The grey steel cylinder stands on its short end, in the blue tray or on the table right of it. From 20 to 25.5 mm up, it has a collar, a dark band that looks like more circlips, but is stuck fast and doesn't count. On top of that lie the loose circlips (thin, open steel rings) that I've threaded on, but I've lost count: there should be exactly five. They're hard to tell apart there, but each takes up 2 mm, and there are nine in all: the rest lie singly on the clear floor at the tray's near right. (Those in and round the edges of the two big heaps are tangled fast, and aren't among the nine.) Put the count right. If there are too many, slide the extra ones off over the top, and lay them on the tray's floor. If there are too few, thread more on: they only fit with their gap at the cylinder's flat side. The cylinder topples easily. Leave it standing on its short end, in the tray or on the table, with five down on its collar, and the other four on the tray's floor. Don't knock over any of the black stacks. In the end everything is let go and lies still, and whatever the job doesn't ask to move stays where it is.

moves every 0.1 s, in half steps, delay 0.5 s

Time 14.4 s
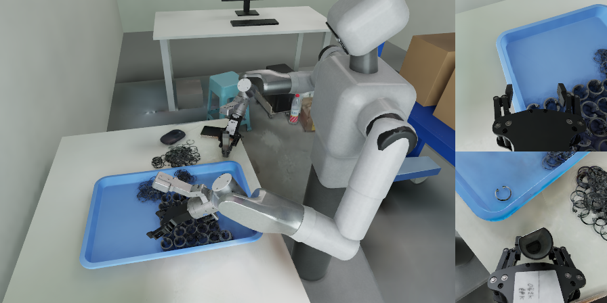C538 R494690500467571437412500547037e593642563 L446673389418557507512504599070e572665374

hold
hold
hold
hold
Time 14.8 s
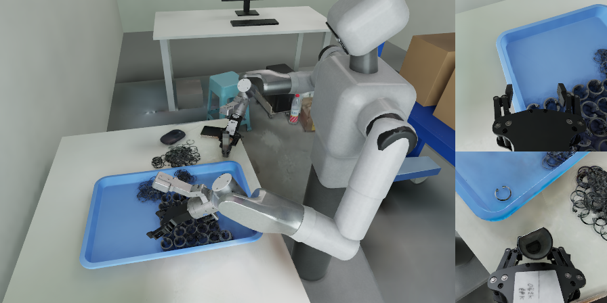C538 R494690500467571437412500547032e593642563 L446673389418557507512504599070e572665374

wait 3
R500498500500500500512
R500494500500500500512
R500498500500500500509
R500502500
R500502500500500500495
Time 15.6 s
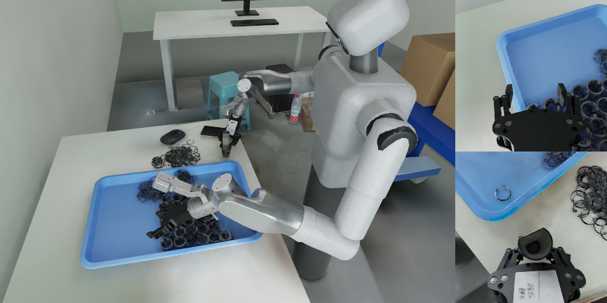C538 R494690500467571437412500547030e593643563 L446673389418557507512504599070e572665374

R500502500500500500495
R500502500500500500495
R500502500500500500495
R500500500500500500495
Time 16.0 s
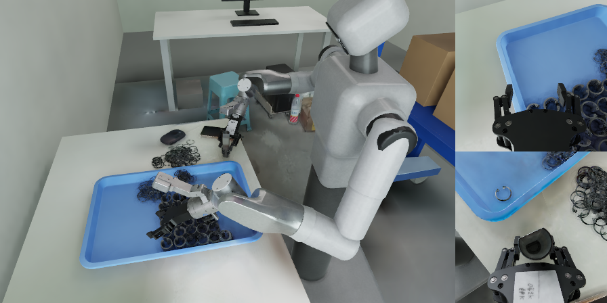C538 R494689500467571437412500547041e593642563 L446673389418557507512504599070e572665374

R500500500500500500495
R500500500500500500495
R500500500500500500495
hold
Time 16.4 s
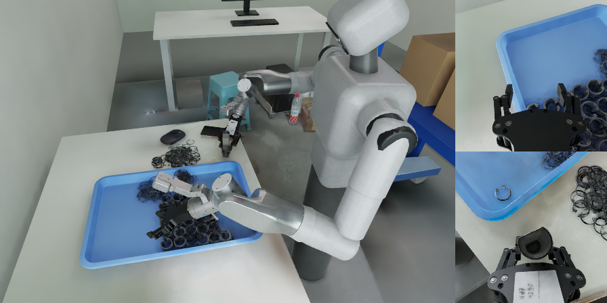C538 R494690500467571437412500547036e593643563 L446673389418557507512504599070e572665374

hold
hold
hold
hold
